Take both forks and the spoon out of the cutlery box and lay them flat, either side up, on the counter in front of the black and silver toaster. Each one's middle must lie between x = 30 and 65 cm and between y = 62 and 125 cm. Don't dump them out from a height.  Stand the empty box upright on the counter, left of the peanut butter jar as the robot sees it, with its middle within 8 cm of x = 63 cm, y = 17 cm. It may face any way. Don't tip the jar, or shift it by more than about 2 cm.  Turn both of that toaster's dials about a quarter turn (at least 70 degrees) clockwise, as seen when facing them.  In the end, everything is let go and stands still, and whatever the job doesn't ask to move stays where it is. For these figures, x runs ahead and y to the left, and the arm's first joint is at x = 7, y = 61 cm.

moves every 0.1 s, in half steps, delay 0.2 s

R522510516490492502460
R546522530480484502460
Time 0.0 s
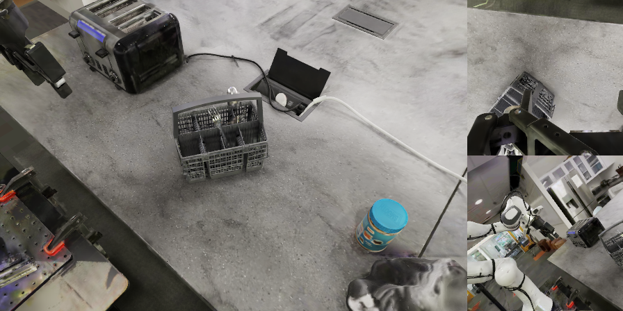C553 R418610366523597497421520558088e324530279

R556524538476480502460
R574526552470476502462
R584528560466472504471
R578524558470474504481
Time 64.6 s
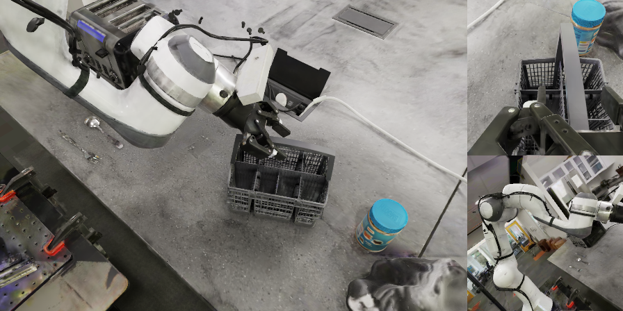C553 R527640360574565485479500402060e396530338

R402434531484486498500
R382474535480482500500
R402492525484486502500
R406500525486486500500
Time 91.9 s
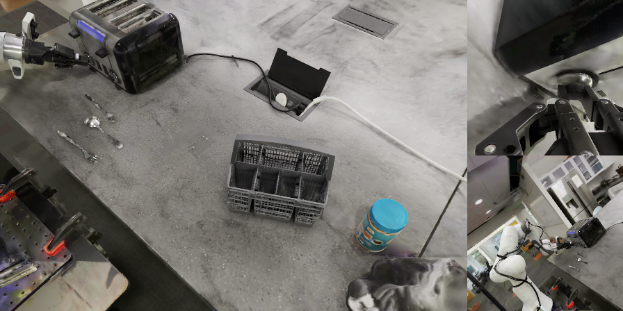C553 R377679482589539523545420461021e346565390

R498504502548484526490
R498504502548486530490
R498504502548490532490
R498502502548492534490
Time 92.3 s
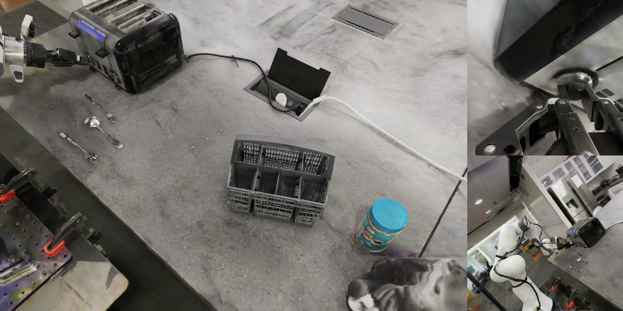C553 R377679482583542536556433450021e349559387

R498502502548494534490
R498502502548496534490
R498502502548498536490
R498502502546500536490
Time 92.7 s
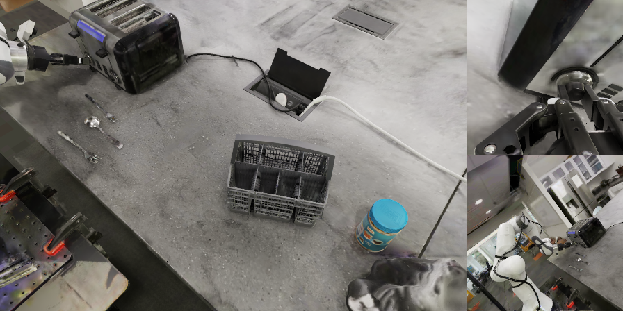C553 R377680482574544550567458439021e352554384

R498502502546500538490
R498500502546502538490
R498500502546502538490
R498500502544502540490
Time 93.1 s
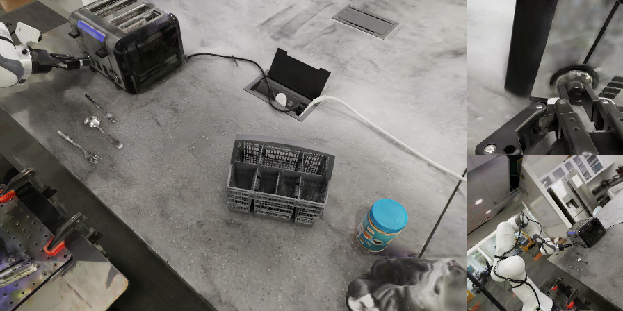C553 R377680483567544560572483433022e354551383

R498500502544504540490
R498500502542504542490
R498500502542504542490
R498500502542504542490
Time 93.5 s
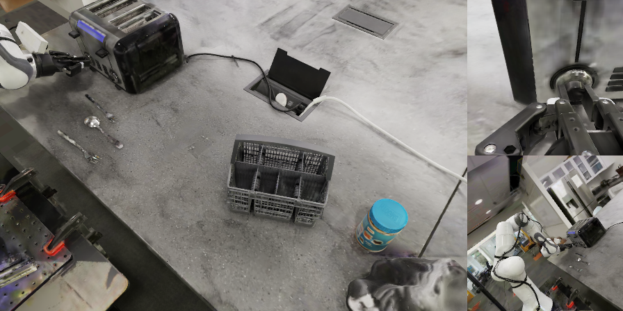C553 R376680483560541568572510431022e356550382

R498500502542504542490
R498498502542504542490
R498498500544506542490
R498498500544506540490
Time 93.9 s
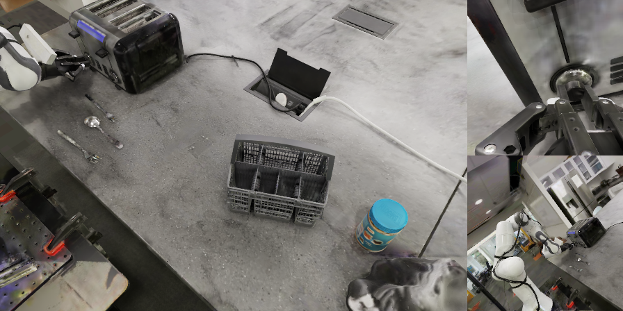C553 R376679483554539575568532434022e358550382

R500498500534506530490
R500500500522504518490
R500500500514504512490
R500500500510502508490
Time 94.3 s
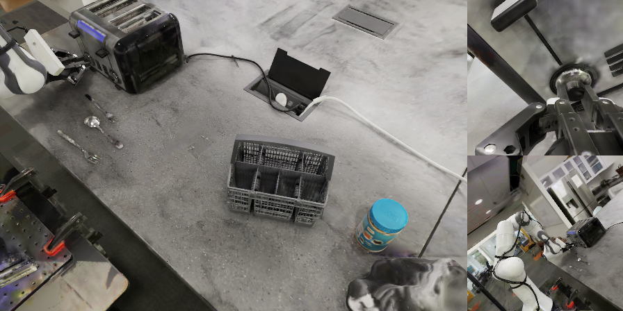C553 R376679484549535580559554440022e361550382

R500500500508502506490
R500500500508502506490
R500500500506502504490
hold
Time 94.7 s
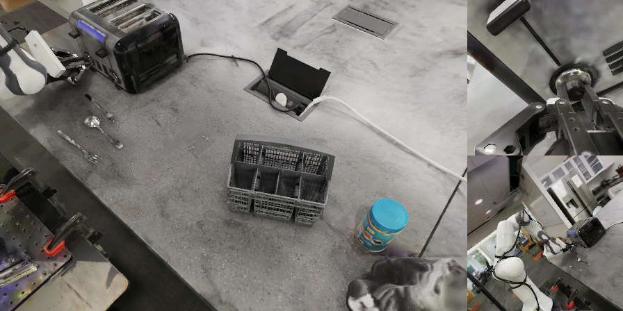C553 R376679484549534580558556441022e361550382

hold
hold
R500500498500500500529
R500500498500500500529
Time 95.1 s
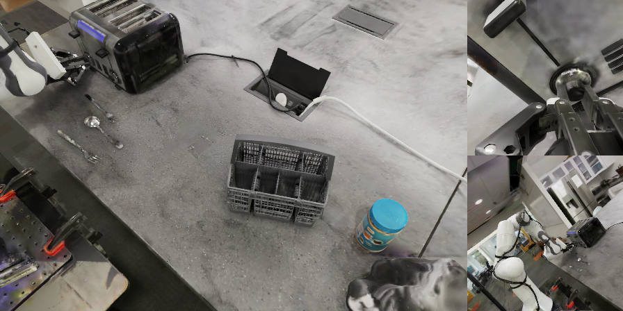C553 R376679484549533581556559442022e361551382

R498500496500500498529
R496500496498498498521
R488498490498498500512
R482498484
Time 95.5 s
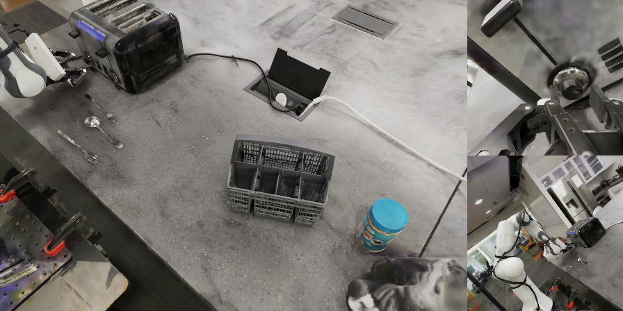C553 R376679483549532581556559442042e361551382

R468472456
R460446428
R463414408
R473390398
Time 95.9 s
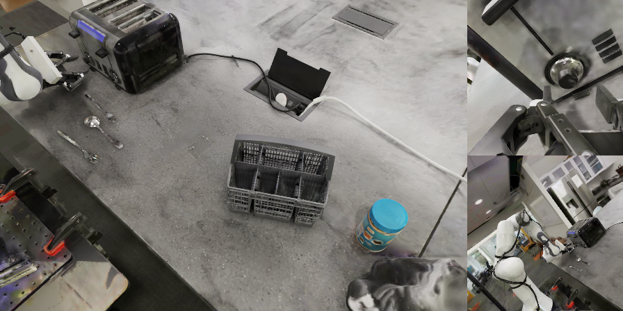C553 R373680479548533581556559442051e361549381

R488406424
R498432450
R502462476
R500486490
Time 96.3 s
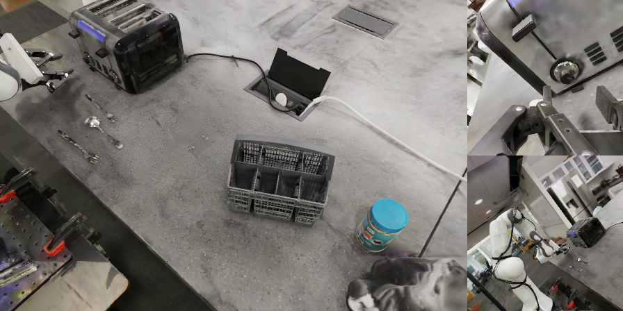C553 R368669467548533582557559443051e358538372

hold
hold
R498500504
R498498506
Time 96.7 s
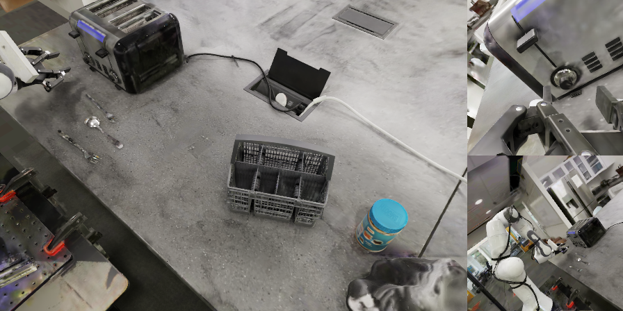C553 R369666464548532581557559443051e357535368

R500498508
R502500508
R502502506
R502502504
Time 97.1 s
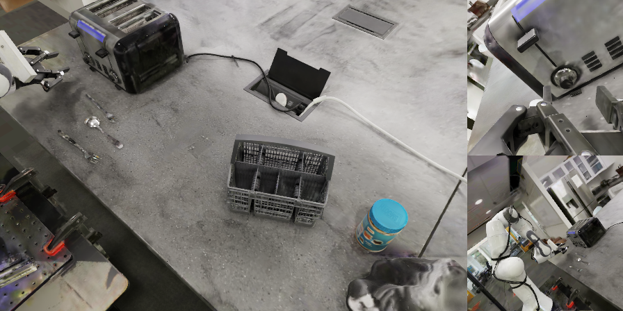C553 R368665465549532581556559442051e357535368

hold
hold
hold
hold
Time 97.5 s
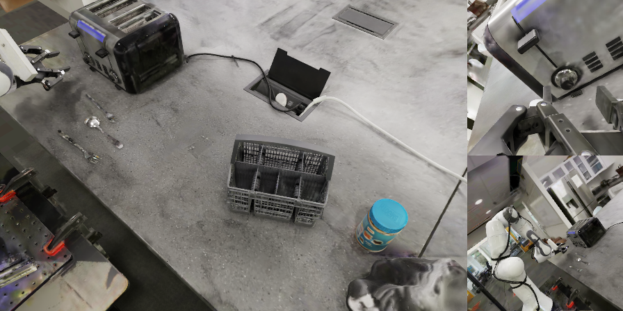C553 R368665465549533581556559442051e357535368

hold
hold
hold
hold
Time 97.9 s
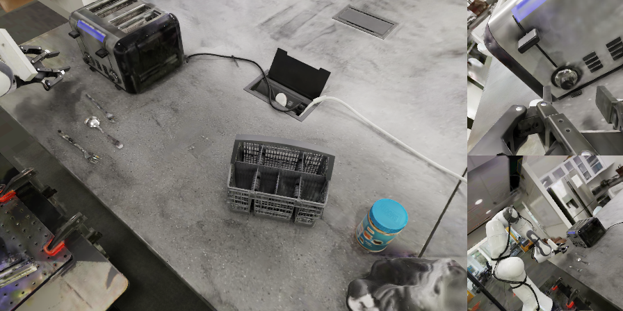C553 R368665465549533581557559442051e357535368

hold
hold
hold
hold
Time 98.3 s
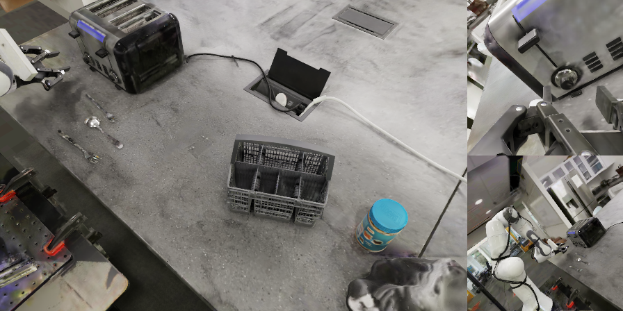C553 R368665465549533581557559442051e357535368

hold
hold
hold
hold
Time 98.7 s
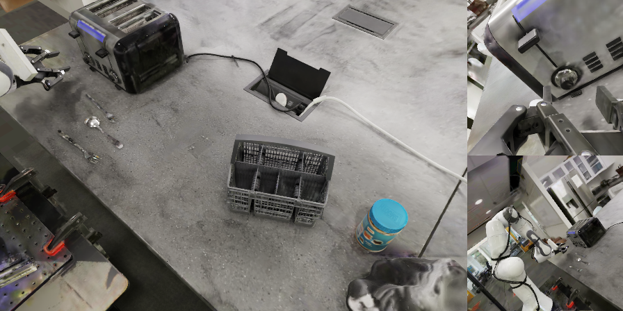C553 R368665465549533581557559442051e357535368

done
